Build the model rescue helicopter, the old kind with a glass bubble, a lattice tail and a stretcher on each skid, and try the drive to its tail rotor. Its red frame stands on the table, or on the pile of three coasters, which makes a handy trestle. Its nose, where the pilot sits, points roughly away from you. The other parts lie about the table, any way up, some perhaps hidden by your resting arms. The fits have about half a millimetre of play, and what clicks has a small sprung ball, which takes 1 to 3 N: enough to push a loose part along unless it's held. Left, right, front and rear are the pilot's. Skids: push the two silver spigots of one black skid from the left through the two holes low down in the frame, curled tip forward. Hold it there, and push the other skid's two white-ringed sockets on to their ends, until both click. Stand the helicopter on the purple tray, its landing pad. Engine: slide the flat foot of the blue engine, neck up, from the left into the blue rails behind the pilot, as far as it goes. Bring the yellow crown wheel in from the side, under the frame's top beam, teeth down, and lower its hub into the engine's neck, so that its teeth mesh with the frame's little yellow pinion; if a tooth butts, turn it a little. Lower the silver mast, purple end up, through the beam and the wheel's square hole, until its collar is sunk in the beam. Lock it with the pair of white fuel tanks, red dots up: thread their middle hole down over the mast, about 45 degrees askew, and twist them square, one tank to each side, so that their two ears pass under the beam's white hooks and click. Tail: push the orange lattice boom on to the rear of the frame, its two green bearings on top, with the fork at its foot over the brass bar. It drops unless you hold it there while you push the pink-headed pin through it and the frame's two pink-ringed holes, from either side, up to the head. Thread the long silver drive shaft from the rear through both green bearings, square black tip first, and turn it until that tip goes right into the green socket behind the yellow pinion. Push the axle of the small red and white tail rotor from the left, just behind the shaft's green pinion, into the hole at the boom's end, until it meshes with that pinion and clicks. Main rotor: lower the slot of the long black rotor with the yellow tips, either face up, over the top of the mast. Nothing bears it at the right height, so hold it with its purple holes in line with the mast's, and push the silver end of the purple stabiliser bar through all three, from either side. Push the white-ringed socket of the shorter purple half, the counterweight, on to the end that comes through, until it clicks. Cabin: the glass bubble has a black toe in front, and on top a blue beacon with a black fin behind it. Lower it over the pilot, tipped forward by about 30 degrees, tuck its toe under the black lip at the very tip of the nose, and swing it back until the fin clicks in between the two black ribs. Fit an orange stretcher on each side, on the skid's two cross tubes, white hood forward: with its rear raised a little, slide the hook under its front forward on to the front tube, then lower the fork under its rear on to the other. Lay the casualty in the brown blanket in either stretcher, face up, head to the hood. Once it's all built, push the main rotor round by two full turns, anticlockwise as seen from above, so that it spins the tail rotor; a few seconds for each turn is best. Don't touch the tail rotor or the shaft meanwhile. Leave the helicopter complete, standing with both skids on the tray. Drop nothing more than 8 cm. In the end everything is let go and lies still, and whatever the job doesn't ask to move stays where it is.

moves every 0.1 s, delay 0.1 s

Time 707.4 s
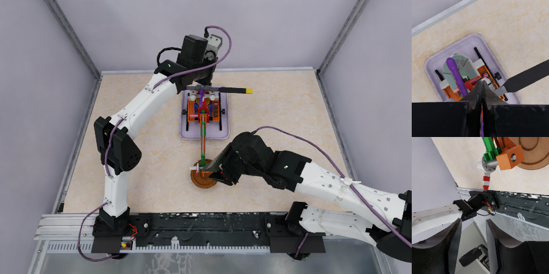C560 R494665315433566534553574459034 L496653406542555572586500449000

L472494528502503499500
L473502527501504500500
L472506527500504500500
L472505527501504500500
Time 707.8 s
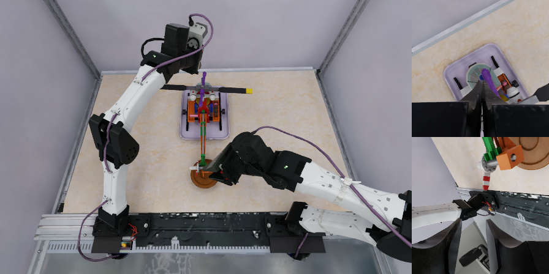C560 R494665315433566534553574459034 L486650416543551574586501450000

L473501527501504499500
L474505526501503500500
L474511525500503500500
L484513514499504501500
